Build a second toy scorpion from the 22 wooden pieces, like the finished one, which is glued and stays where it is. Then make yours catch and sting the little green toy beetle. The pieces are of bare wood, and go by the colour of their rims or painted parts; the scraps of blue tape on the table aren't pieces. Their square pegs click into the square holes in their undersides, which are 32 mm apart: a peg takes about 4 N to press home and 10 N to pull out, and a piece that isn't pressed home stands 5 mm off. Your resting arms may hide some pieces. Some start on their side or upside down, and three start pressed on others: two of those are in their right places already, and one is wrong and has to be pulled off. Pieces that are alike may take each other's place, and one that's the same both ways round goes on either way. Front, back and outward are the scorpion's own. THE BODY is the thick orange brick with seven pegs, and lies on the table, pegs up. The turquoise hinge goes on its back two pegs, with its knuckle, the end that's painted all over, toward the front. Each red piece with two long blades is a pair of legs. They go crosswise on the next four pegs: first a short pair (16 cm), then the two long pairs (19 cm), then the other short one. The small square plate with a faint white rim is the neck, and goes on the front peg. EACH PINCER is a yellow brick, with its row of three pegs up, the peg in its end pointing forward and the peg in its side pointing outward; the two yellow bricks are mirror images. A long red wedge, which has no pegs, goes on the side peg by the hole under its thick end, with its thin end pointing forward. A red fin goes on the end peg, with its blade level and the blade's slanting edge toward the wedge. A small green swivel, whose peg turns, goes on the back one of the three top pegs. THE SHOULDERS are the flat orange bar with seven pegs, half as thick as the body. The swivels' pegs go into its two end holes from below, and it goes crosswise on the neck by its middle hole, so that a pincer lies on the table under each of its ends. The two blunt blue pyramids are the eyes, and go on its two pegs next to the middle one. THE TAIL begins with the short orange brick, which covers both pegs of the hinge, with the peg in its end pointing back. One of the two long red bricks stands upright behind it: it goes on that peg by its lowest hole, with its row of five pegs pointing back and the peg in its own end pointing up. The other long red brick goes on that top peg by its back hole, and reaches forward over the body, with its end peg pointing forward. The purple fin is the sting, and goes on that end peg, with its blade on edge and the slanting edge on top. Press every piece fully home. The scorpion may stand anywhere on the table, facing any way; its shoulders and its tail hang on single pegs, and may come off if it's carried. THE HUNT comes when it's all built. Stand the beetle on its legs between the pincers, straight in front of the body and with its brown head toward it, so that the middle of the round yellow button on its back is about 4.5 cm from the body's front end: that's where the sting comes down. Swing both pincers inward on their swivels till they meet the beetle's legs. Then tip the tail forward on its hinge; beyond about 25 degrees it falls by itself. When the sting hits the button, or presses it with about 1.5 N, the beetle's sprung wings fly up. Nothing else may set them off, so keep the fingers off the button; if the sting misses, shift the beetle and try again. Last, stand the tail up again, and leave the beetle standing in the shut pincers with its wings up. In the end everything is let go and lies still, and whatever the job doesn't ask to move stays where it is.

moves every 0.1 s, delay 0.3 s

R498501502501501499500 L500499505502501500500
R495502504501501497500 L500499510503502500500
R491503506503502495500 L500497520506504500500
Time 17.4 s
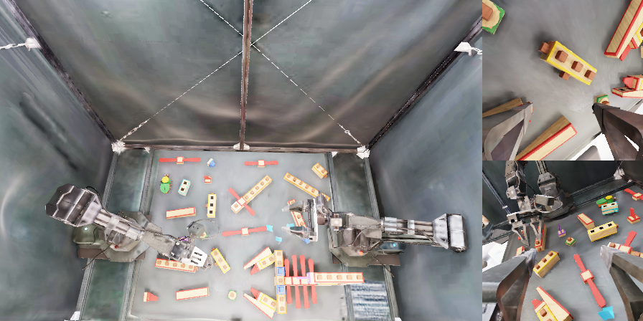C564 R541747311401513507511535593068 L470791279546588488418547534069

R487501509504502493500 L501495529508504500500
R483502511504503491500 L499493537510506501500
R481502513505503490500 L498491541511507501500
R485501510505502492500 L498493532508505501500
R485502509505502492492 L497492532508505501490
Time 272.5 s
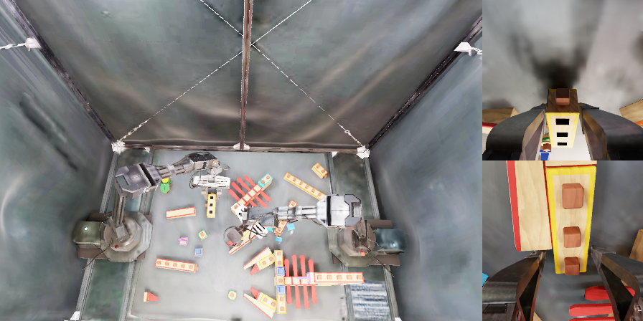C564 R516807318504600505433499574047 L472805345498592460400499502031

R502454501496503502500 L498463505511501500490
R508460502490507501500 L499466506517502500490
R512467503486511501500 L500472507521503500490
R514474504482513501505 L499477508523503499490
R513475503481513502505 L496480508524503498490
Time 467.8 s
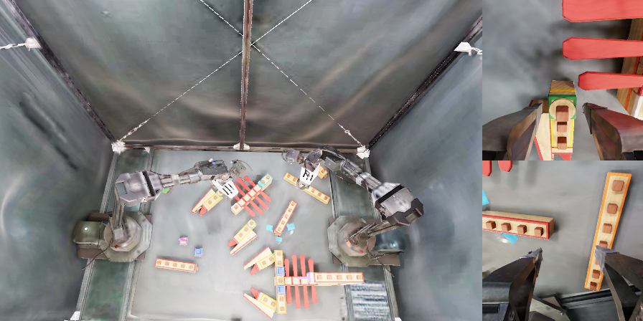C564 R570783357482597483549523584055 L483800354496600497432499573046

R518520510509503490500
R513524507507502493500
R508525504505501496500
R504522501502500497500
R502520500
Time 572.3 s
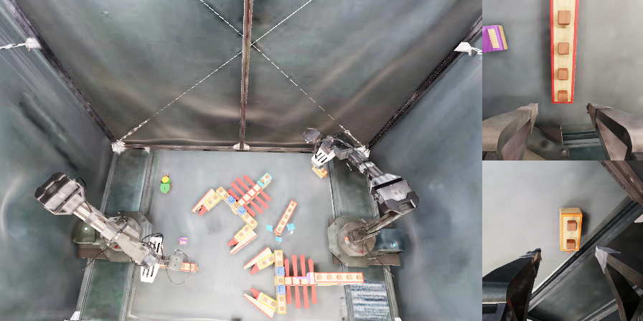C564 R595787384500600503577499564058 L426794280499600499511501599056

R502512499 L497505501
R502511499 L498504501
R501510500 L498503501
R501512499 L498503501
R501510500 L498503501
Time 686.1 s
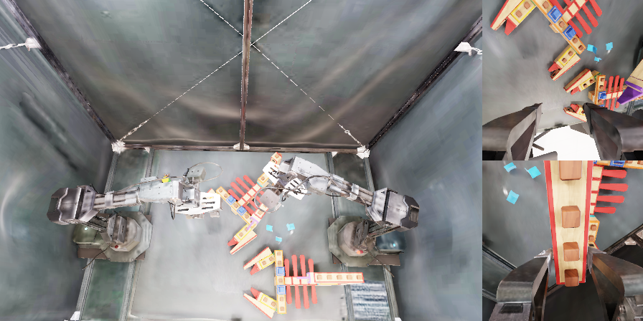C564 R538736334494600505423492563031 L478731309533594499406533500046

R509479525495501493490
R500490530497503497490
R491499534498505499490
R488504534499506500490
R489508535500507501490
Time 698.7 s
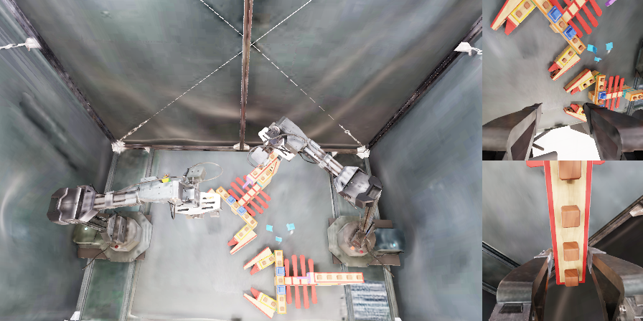C564 R537749372504600498432504574031 L478731309533594499406533500046

R500505499
R500504500
R500504499
R500505499
R499504500
R500503500
R500504499
R500504500
R500503499
R499503499
R500504500
R500504500
R500504500
R500504499
R499503499
R500504499
R500504500
R500503500
R500502500
R500505500
R500506500497500500490
R499508500497500499490
R498510500497500496490
R498511499500500496490
R499513498502499497490
R501512498501500499490
R503510497499499502490
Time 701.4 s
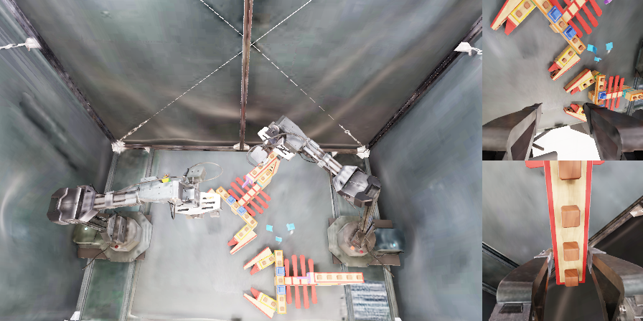C564 R537749372504600497433505574031 L478731309533594499406533500046

R504509499497500500490
R503509499496500498490
R502508500497500497490
R501509500497500497490
R501508500497499497490
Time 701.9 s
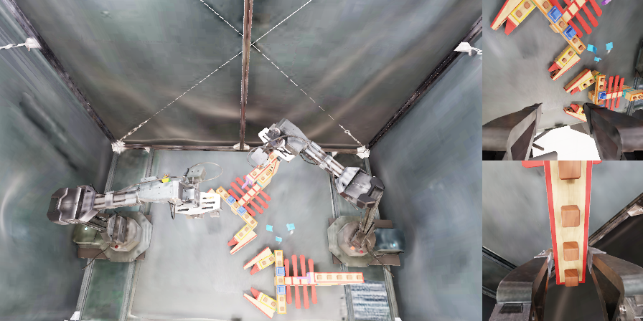C564 R537750372502600499433502574031 L478731309533594499406533500046

R501508499497500497490
R502508499498499498490
R502509499498499498490
R501508499498499498490
R502508499498500498490
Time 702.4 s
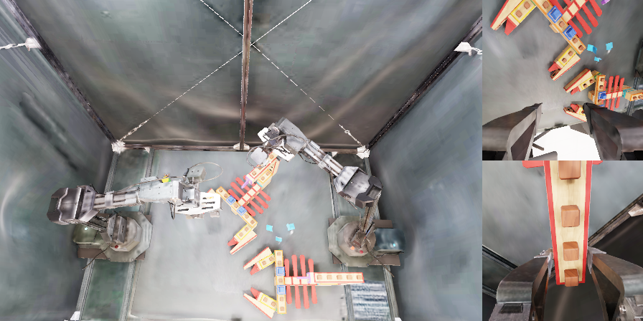C564 R536750372503600499433503574031 L478731309533594499406533500046

R502508499498500498490
R502507498498499498490
R502508499498500498490
R502508499498500498490
R502507498498500498490
R502508499498500498490
R502508499498500498490
R502507499498500498490
R502508499498500498490
R502508499498500498490
R502507499498500498490
R502506500
R502504499
R502503499499500498490
R502503499499500498518
R502503499499500498518
R502503500499499499516
hold
R501502500
hold
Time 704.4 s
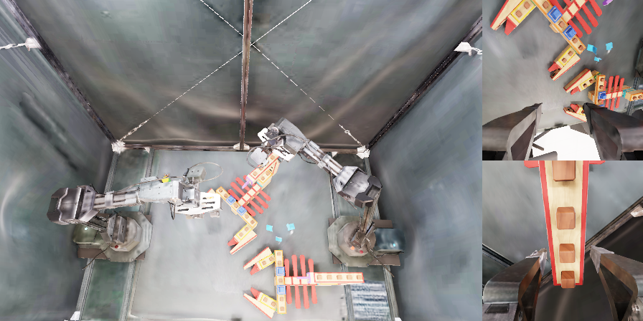C564 R537751372504600498433504574046 L478731309533594499406533500046

hold
L499503503
L499505508501500501500
L497511515
L496515522502500502500
L493521529502499504500
L491523532503499504500
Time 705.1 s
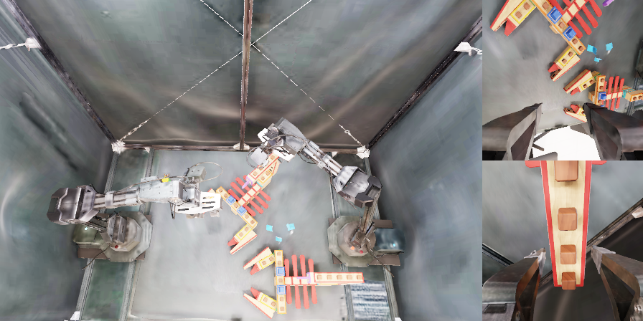C564 R537752372504600497432505573048 L479732310533594499406533500046

L492517524502499503500
L490516524502499503506
L488519527502500504506
L487521530502500504500
L483523532502499504505
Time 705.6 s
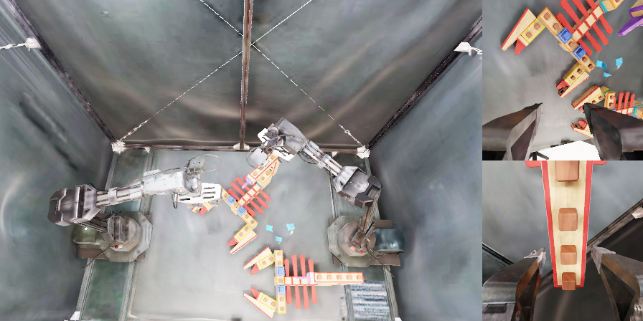C564 R537752372504600497432505573048 L476740322528596503404528500048

L482523531502499504500
L481524531502499504500
L478524530501499504505
L476524528501499505505
L475523527500499505500
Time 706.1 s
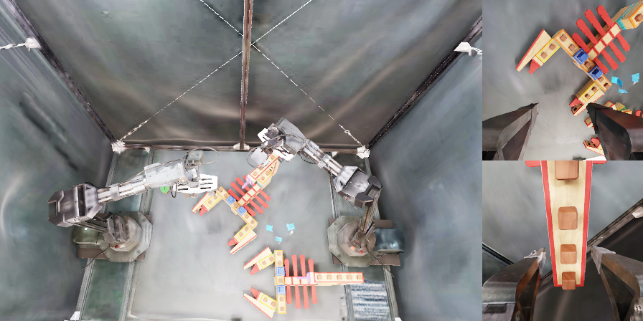C564 R537752372504600497432505573048 L471749334522597506403522501056

L473524526500500505505
L472524525500500504500
L471524523500499504500
L470524521500499504500
L468523519499500504500
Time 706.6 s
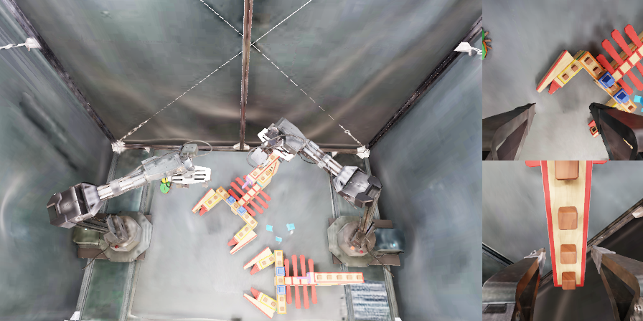C564 R537752372504600497432505573048 L461759346515599507401515501063

L468523518499499504500
L467523516499499504500
L466523513498499503500
L469521510498500503500
L469521508498499503500
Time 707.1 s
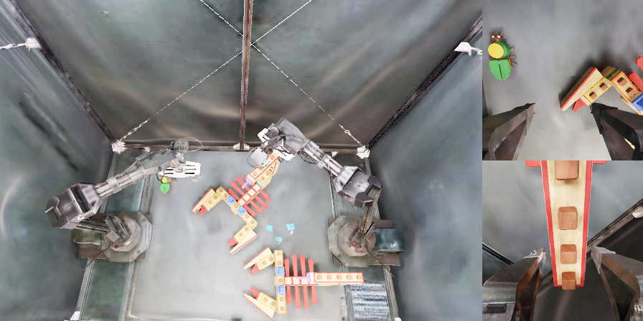C564 R537752372504600497432505573048 L448769355509599506400509501065

L467521507498500503500
L473517505498499502500
L471518504498499503500
L469521502498500503500
L469524500497500502500
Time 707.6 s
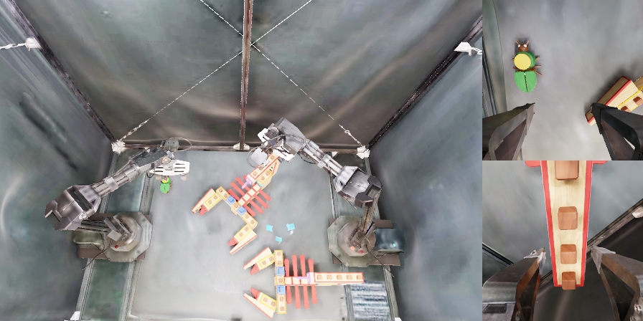C564 R537752372504600497432505573048 L435779360504600503400504500065

L470524500497499502500
L481516499
L486517497
L489519496
L491518497
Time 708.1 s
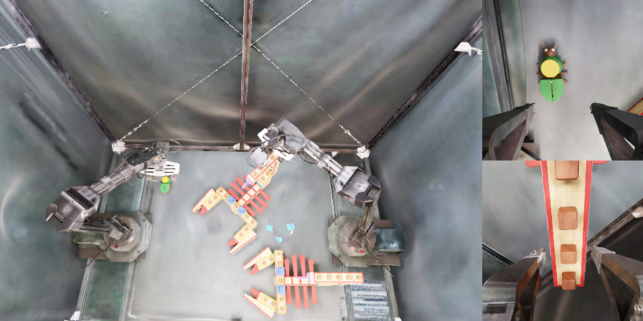C564 R537752372504600497432505573048 L423787362501600500400501500065

L493516498
L495516497
L496516497
L497512497
L497510498
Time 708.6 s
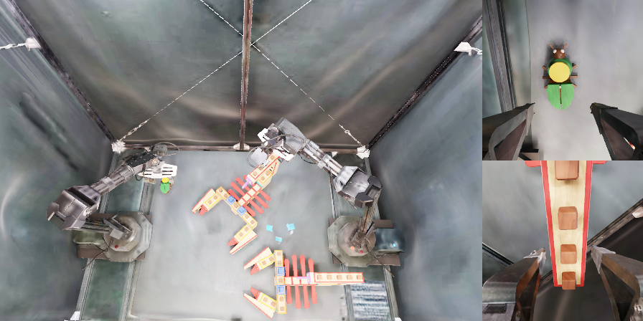C564 R537752372504600497432505573048 L420793362501600500400501500065

L497510497
L497511498
L497509497
L497509497
L497508497
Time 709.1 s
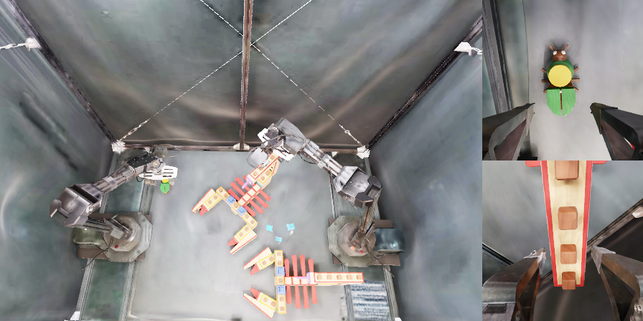C564 R537752372504600497432505573048 L420797362501600500400501500065

L497507496
L497505497
L497503497
L498503497
L497503497
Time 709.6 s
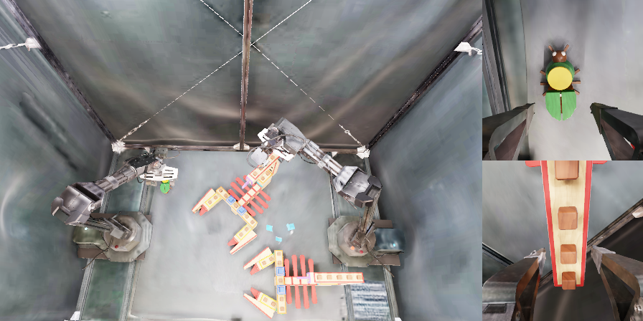C564 R537752372504600497432505573048 L420799362501600500400501500065

L497504497
L497503497
L497503497
L497503497
L497503497
L497503497
L497503497
L497503497
L497503497
L497503497
L497503497
L497503497
L497503497
L497503497
L497503497
L497503497
L497503497
L497503497
L497503497
L497503497
L497507496498499501500
L496511495497499502500
L495515495497499502500
L495517496
L496517497
L496515497
L497512497
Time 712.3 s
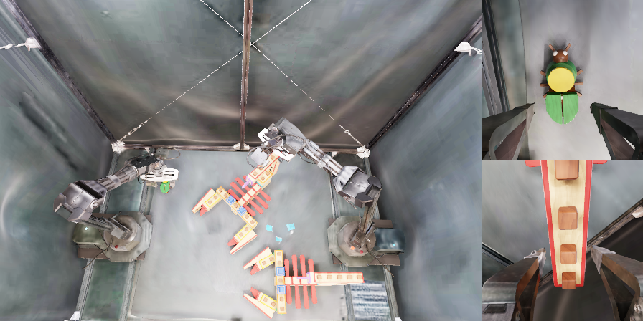C564 R537752372504600497432505573048 L419802361500600499400500500065

L497510496
L497507496499499500460
L497505496499499500460
L497503496499499500460
L497503496499499501464
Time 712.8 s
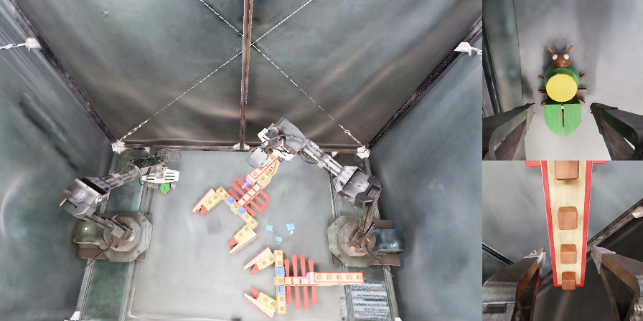C564 R537752372504600497432505573048 L419806361500600499400500500058

L497503496499499501464
L497503496499499500464
R499495500 L496498496
R500490500 L497493496
R500481501 L497482497
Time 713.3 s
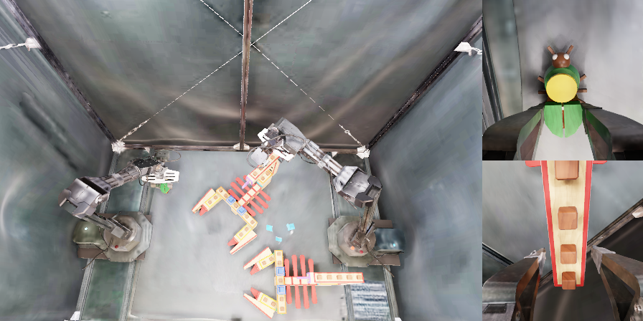C564 R537752372504600497432505573048 L419806361500600499400500500036

R500475501 L499473499
R501467500501501501500 L503462504
R503463499502501503500 L507455508
R508455497504500506500 L511446511
R512448495506500508500 L514439513
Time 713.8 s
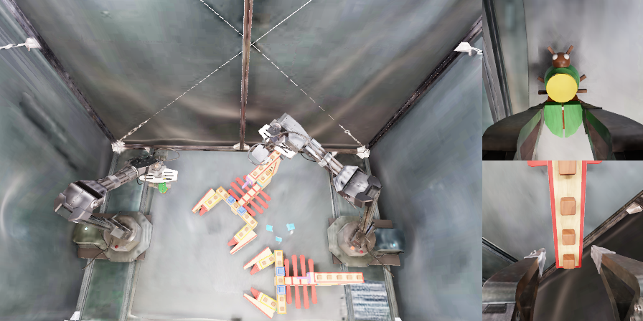C564 R537743372503600498432503573048 L418800360499600497400499499036

R520442490507501510500 L515434509500501500490
R526441486506501510500 L514433505
R534449481504500509500 L515437491499504500490
R541455477502500507500 L517441478499507500490
R541474477498501504500 L517464466500511500490
